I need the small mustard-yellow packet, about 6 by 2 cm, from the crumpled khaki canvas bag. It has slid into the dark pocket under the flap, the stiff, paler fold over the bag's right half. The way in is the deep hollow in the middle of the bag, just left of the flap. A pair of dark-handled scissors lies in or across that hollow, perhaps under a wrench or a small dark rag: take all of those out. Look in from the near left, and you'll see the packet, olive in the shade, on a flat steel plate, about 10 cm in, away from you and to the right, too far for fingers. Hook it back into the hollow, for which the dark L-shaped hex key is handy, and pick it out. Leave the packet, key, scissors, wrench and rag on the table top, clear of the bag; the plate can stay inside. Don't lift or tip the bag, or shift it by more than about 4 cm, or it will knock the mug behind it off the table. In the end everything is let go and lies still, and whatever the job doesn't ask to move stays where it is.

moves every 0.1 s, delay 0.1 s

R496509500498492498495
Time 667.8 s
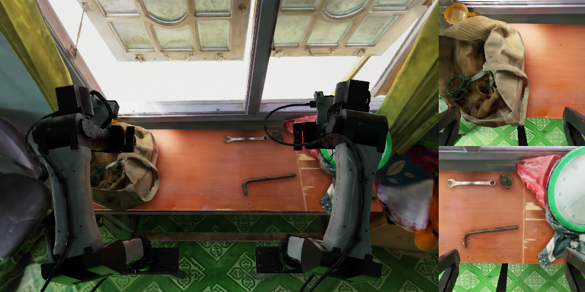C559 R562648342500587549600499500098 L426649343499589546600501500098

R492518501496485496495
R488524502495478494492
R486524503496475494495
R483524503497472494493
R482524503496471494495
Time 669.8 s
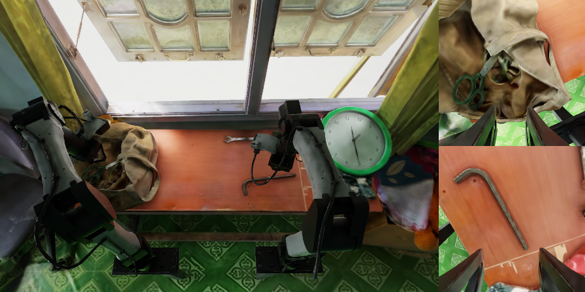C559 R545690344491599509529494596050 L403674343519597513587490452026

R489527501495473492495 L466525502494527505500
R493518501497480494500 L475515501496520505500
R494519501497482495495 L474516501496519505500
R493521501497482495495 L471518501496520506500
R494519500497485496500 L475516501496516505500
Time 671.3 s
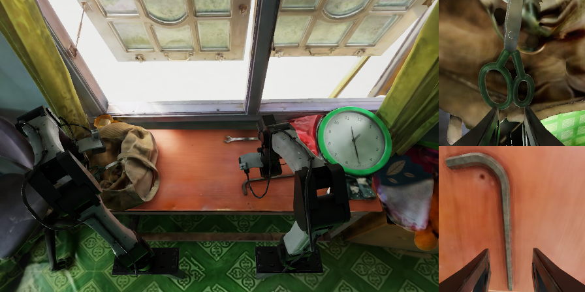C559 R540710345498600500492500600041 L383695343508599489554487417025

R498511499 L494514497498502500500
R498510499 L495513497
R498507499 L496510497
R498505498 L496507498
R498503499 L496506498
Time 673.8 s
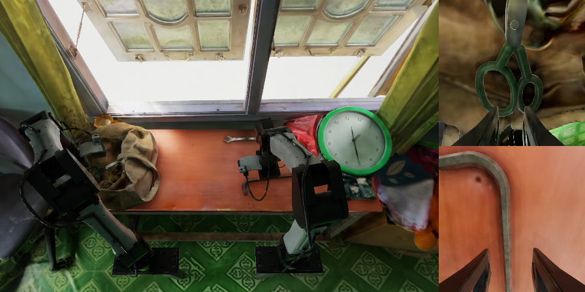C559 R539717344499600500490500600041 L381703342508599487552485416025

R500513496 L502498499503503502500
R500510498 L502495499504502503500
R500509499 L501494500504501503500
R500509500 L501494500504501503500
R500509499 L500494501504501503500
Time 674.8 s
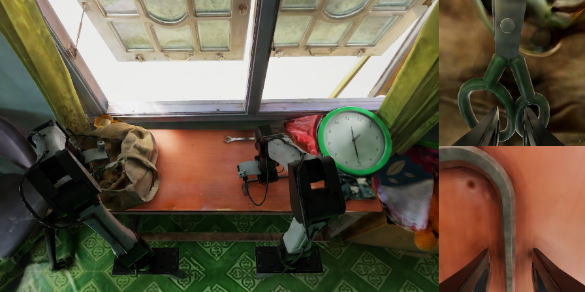C559 R539722344499600500490500599040 L382708342506599489550487414025

R501506498 L503503498499500499500
R501506498 L503503498
R501506498 L503503498
R500506498 L503503498
R501506498 L503503498
R501506498 L503503498
R501506498 L503503498
R501506498 L503503498
R500506498 L503503498
R501506498 L503503498
R501506498499500500460 L503503498499500499476
R501506498499500500460 L503503498499500499476
R501506497498500500486 L502502499499500499485
R501506496498500500490 L502502499499500499485
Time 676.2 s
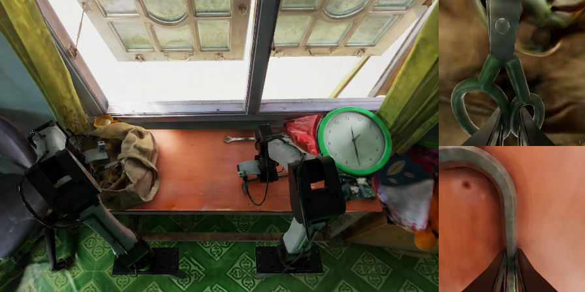C559 R539722345498600501490499599011 L382708342506599488550487414016

R501506496498500500490 L502502499499500499485
R501506496498500500490 L502502499
R501506496 L502502499
R501506496 L502502499
R501506496 L502502500
R501506496 L502502500
R501506496 L502502500
R501506496 L502502500
R501506496 L501502500
R501506496 L501502500
R500492501501500500490 L502495501499500503490
R499478506503500501490 L503488502499500507490
R498466511506500501490 L502482503499500510490
R497458514507500502490 L502480501497500514490
R496453518510500502490 L501479499495501515490
R497454515509500502490 L500478498495501517490
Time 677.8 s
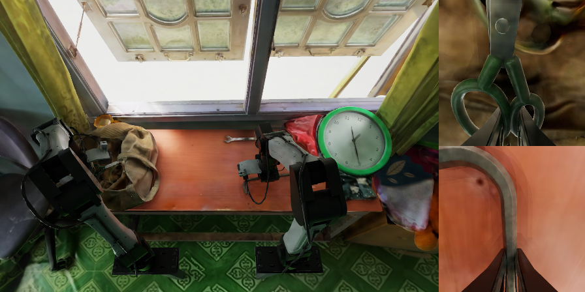C559 R539716344499600500490500599011 L382707341498599483550486414016

R497456512508500502490 L498477497496501518490
R498465514507508502490 L496476497497500519490
R498472515507517502490 L494474498498500520490
R499478515506524502490 L488470494500499520490
R500481514504529501490 L483466490502498520490
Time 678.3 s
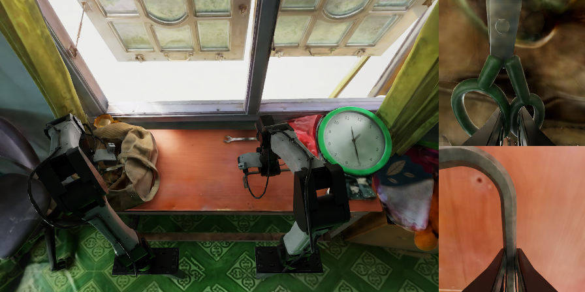C559 R539709346499600501502499600011 L382705338480594473550485414016

R500482515504531501490 L478462485504496518490
R501484515503532501490 L475460481505496516490
R502487513502533501490 L479461479508494510490
R502487513502533501490 L483464476510491506490
R503486514503533501490 L493461477513488502490
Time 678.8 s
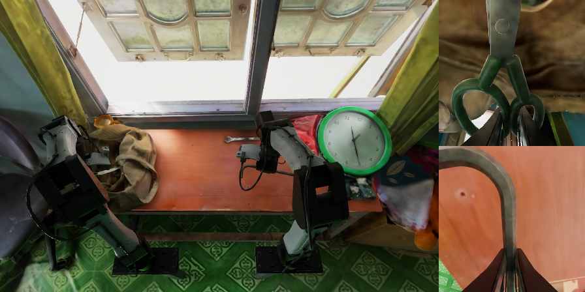C559 R539708347499600501533499594011 L376698331473593474556493418016

R503486515503533501490 L502459479516486500490
R503486514503533501490 L511458484520484499490
R503486514503533501490 L517459491523483499490
R504486513503531501490 L529469503518485499490
R504486513503528501490 L538478513513487499490
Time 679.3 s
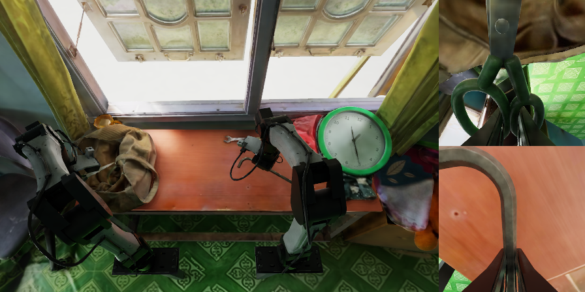C559 R538707349500600501563499577011 L379687324479597485570504429016

R505486513503526501490 L543486519509488500490
R505487512503519501490 L532487516508491501490
R505487512503520501490 L531485513508488502490
R504487512502521501490 L534484513508486502490
R504487513502522502490 L538484516508486502490
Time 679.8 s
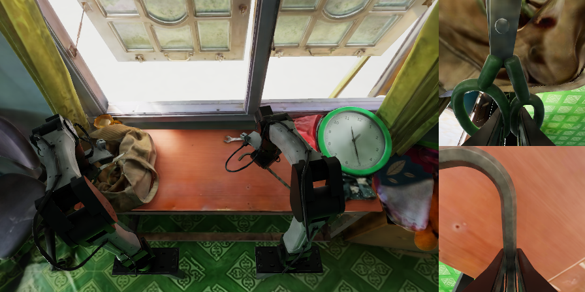C559 R538706350500600500579500561011 L393688330483597484577503436016

R504487513502523502490 L539485519508485502490
R503486512502523503490 L539486521508484502490
R502486512502524503490 L540486525508483501490
R502487511503518502490 L526486521508486501490
R501487511502518503490 L527488520508486501490
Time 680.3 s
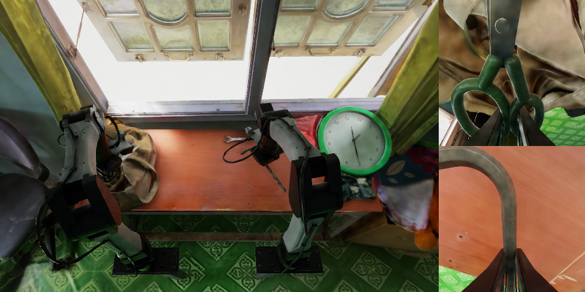C559 R539705351501600499591500542011 L408688336485597483584503446016

R501487511502519504490 L532489519508485501490
R500486512502521504490 L541489522508485501490
R500487511502518504490 L531488518507487500490
R500487511502518504490 L531490517507486500490
R500487511501519504490 L534491518507486500490
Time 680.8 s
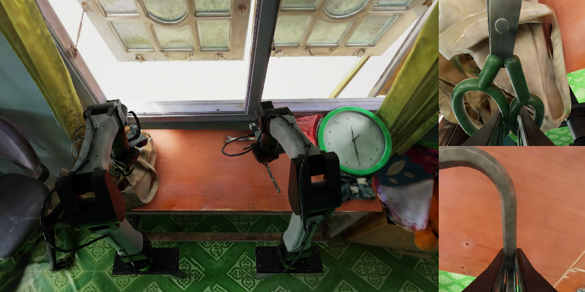C559 R538705352500600498596501526011 L420689340487597482590505457016

R500486511501521505490 L542493521507485500490
R500486511502517504490 L532491517507487500490
R500486510502518504490 L531492518508487500490
R500486511501518504490 L533493521509486500490
R500486511501520504490 L541496524510486499490
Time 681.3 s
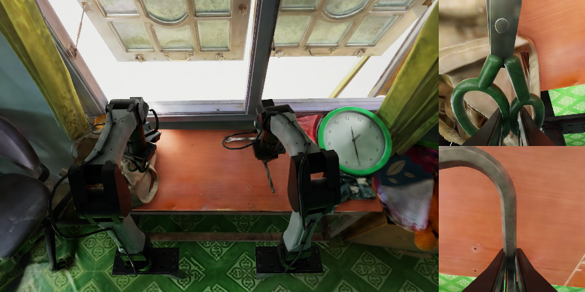C559 R538704353498600495600502507011 L435692346487598482595506469016

R501487511502518504490 L534495521509488499490
R501487510502518504490 L535495521509487498490
R501486511501519504490 L538496522509486498490
R500486512501521504490 L544499523509486498490
R500487511502517504490 L534496518508488498490
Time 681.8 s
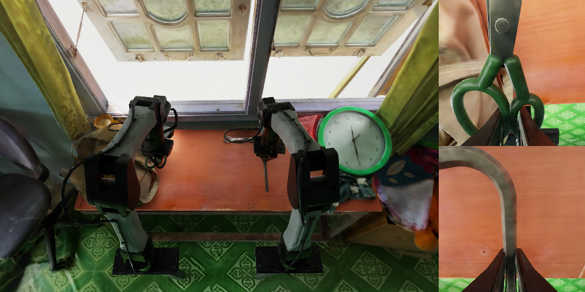C559 R538703354497600494600503490011 L447696350489598483598507480016

R500487510501518504490 L533497517507487498490
R501486510501519504490 L536498520508487498490
R501486512501521504490 L543502522508487499490
R501486511501517504490 L534499517507489498490
R500486510501518504490 L533500517507488498490
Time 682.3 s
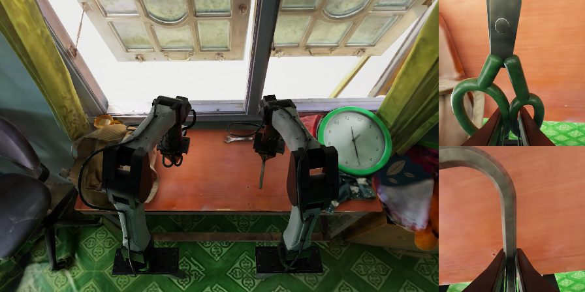C559 R538702356495600493596503473011 L460702354490598482599508491016

R500486510501520505490 L535501519508488498490
R501486511500521505490 L541504521508488498490
R501486512500523505490 L541510518507488498490
R501486512500525505490 L540513518507488498490
R500486511500523505490 L533510516507489498490
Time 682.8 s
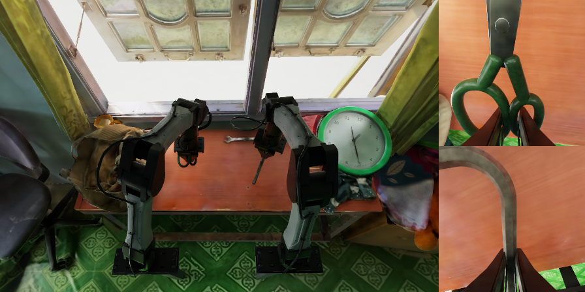C559 R537702357491599492588504454011 L472710358491598484600509503016

R500485511499524505490 L521514508504492499490
R500485512499526505490 L511519502503494499490
R500485511500522505490 L506515500502496500490
R501485511500524505490 L504513497
R500485511499526506490 L506509501
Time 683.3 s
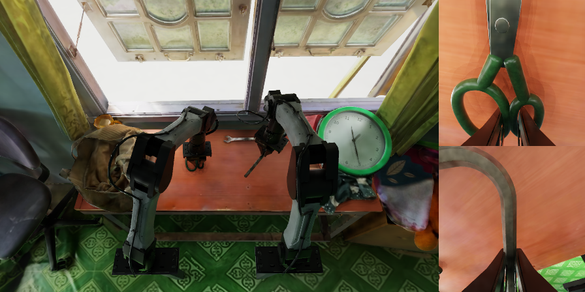C559 R537700358487599491575503434011 L475721358492598483599510509016

R500486511500521505490 L506502503503499499514
R500487509501515504490 L506500502502499499509
R500487508501509504490 L506500502502499499507
R501487508502507504490 L508500502
R501488508502506503490 L507500502
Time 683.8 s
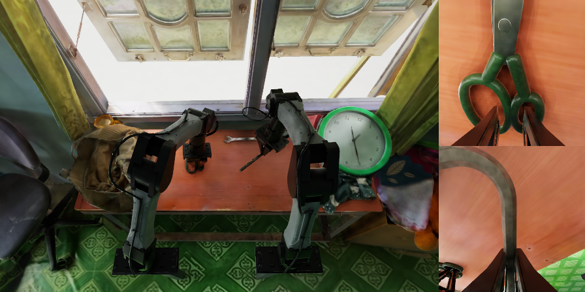C559 R537700359484598490565503424011 L474721359491598484599511510025

R502488507503505503490 L507500502
R502488508503505503490 L507500502
R502488507503504503490 L509485504503499498500
R502488507503504503490 L510471506504499497500
R502488507503504503490 L512459510506499496500
R502488507503504503490 L514460513508499495500
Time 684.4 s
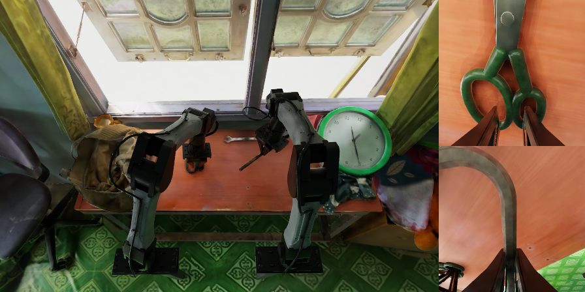C559 R537700359484598490564503423011 L474718358491598482599511509025

R502488507503504503490 L513458513509499495500
R501489506502504502490 L511456509508499496500
R500492504502502502490 L511454510508499496500
R499495502 L512458511509500496500
R499498500501500500490 L508469510509500496500
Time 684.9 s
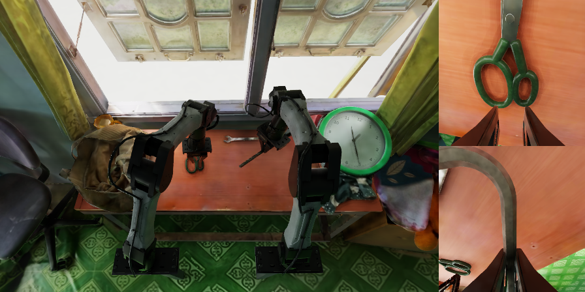C559 R537698361481598492561505421011 L475711359491598482599511510025

R499500499501499499490 L505478508507500497500
R499501499500498498490 L503481507506500498500
R499503498500498498490 L501483507506500499500
R500504498500497498490 L500486507505500499500
R500505497500497497490 L499488506505500499500
R500506496499496497490 L499490506504501500500
R500506495499497497490 L499490505504500500500
R500506496499497497490 L499489505504500500500
R500506496499497497490 L499489505504500500500
R500506495499497497490 L499489505504500500500
R500506496499497497490 L500489506504500500500
R500506495499497497490 L500489506505500500500
R500506496499497497490 L500490506505500500500
R500506496499497497490 L500490505504500500500
R500506496499497497490 L500489504504501500500
